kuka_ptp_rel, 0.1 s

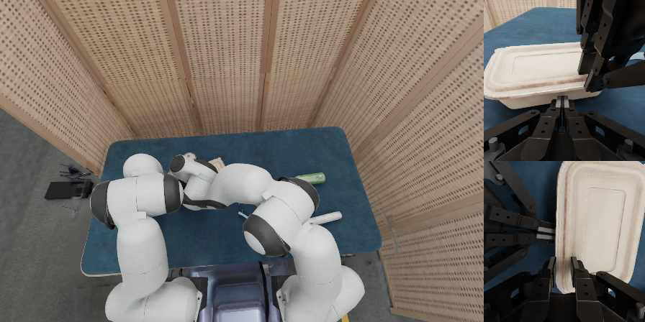R joints 30 34 16 -106 -31 131 -8, 475 150 65, 12 -22 -97, 45 -86 25, 18. L joints -5 37 20 -126 -86 104 116, 503 182 27, 19 -88 -44, -98 -21 0, 1. Camera 61 -6 1108, 47 -1 -88, -2 -100 0

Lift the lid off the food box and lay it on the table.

R: PTP_REL {A1 -1.12, A2 -0.51, A3 0.70, A4 -0.63, A5 1.18, A6 0.92, A7 -1.28}
R: GRIP(0.0)
L: PTP_REL {A1 -0.07, A2 0.07, A3 -0.03, A4 0.05, A5 -0.12, A6 0.03, A7 -0.01}
L: GRIP(0.0)
